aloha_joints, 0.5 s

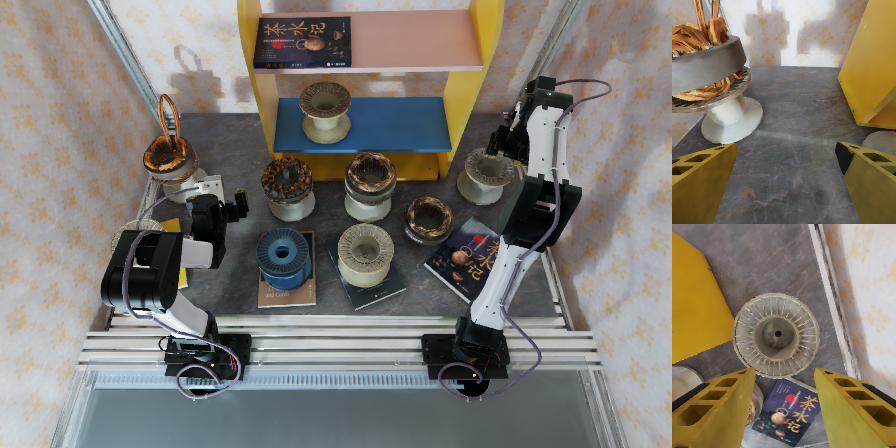R joints -17 123 122 -75 -1 4, 449 -435 165, 24 -4 -97, -36 -93 -5, 56. L joints 0 90 22 46 -11 -4, 388 317 88, 91 15 -38, 16 -99 -1, 93. Camera -177 -13 949, 48 1 -87, 0 -100 -1
[0.001, 1.572, 0.383, 0.801, -0.197, -0.063, 1.00, -0.301, 2.139, 2.127, -1.309, -0.022, 0.074, 0.60]

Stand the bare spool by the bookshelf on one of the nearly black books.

[0.001, 1.572, 0.383, 0.801, -0.197, -0.063, 1.00, -0.336, 2.277, 2.276, -1.428, 0.015, 0.118, 0.60]
